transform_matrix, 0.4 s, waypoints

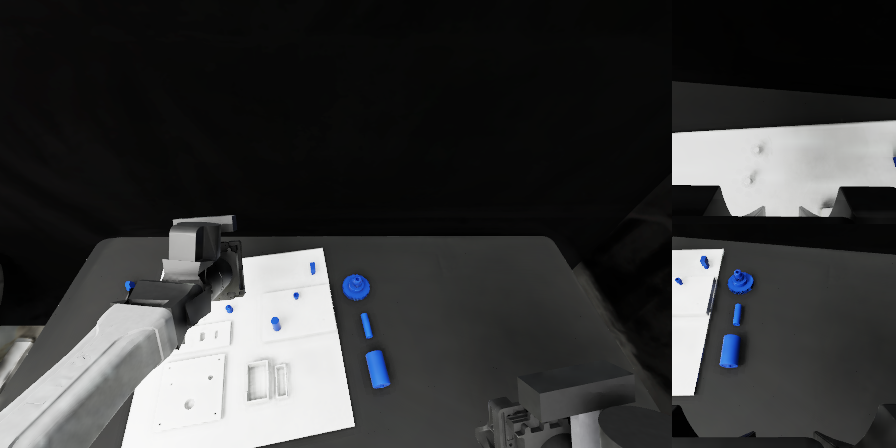R 254 -201 165, 68 11 -72, 15 -99 -1, 49. L 519 212 85, 72 5 -70, 8 -100 1, 30. Camera 217 17 621, 65 -3 -76, -2 -100 2
right matrix: 0.715 0.150 0.683 0.254 0.105 -0.989 0.108 -0.201 0.692 -0.005 -0.722 0.165; gripper: 0.049
left matrix: 0.693 0.085 0.716 0.519 0.065 -0.996 0.055 0.212 0.718 0.009 -0.696 0.085; gripper: 0.030

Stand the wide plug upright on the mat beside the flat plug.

left matrix: 0.647 0.104 0.756 0.534 0.065 -0.995 0.081 0.057 0.760 -0.003 -0.650 0.074
